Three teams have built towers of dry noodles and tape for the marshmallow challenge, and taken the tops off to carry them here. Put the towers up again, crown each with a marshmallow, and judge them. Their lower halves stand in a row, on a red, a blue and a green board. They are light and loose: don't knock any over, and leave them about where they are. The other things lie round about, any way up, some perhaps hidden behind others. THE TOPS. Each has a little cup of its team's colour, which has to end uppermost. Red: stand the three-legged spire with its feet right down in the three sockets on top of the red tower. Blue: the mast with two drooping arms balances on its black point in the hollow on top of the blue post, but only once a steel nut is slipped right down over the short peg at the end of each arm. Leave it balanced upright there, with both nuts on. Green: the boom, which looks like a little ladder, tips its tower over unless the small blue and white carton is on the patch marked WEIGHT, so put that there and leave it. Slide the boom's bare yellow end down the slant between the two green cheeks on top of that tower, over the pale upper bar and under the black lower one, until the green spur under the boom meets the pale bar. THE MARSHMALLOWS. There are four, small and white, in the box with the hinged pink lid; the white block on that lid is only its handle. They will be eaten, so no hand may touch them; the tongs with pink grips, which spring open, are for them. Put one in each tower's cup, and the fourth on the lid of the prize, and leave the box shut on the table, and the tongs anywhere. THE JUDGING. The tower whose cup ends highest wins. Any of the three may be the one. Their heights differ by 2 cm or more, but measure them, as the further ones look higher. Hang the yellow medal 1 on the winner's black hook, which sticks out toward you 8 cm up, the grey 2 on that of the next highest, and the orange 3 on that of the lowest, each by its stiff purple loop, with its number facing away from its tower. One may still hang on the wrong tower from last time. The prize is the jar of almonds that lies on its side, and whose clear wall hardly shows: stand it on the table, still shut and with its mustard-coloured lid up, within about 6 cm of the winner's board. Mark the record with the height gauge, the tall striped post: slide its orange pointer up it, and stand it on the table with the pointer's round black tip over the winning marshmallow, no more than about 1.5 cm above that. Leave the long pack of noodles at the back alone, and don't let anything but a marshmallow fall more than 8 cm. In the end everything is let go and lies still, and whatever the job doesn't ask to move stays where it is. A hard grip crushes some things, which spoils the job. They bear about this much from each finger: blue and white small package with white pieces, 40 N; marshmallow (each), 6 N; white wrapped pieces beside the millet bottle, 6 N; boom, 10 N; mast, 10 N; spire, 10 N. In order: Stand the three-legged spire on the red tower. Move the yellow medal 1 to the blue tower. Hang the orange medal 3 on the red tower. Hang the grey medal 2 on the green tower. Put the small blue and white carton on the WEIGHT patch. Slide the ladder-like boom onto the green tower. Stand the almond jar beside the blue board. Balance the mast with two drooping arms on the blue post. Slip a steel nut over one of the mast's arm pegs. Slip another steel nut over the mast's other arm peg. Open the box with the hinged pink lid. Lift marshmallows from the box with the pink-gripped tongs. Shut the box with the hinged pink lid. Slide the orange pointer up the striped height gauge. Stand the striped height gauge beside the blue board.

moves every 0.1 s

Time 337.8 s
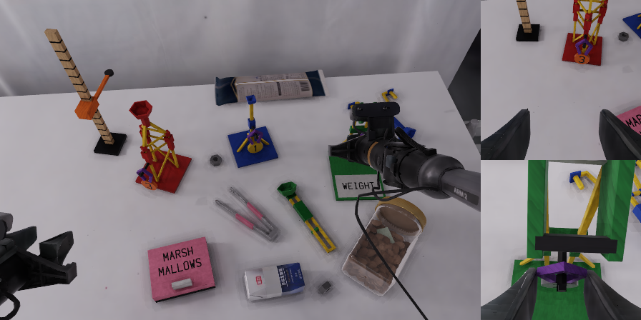C555 R556662369502571571600498500034 L425629305513561579599500484048

R505504505
R505504504501502498500
R502504501501501499500
R499504499500500500500
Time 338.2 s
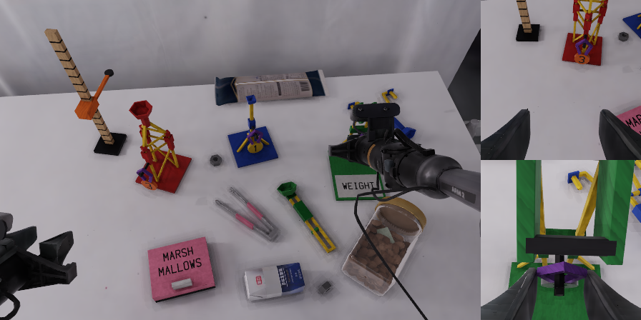C555 R557663369502570571600499499034 L425629305513561579599500484048

R499503498
R499503499
hold
hold
hold
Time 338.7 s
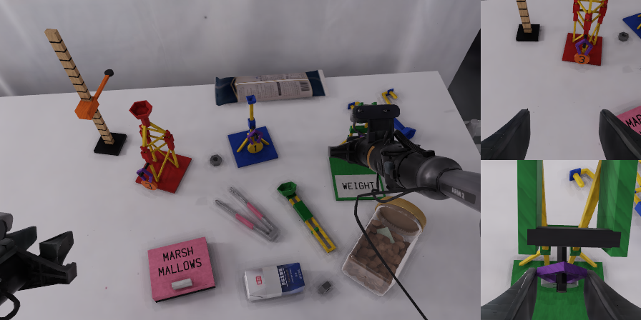C555 R556664369501570571600500499034 L425629305513561579599500484048

R500501500500500499514
R501501500500500499512
R501501500500500499507
hold
